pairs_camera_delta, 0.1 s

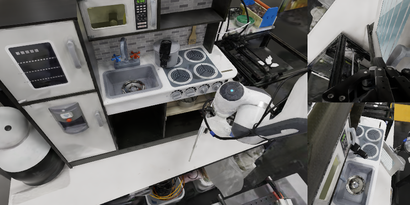R 307 70 927, 18 30 94, -90 -33 28, 0. Camera 1151, 0 -64 -77

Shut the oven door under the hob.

position x=-42 y=-16 z=+18 rotation rx=+4.1 ry=+1.0 rz=-2.1
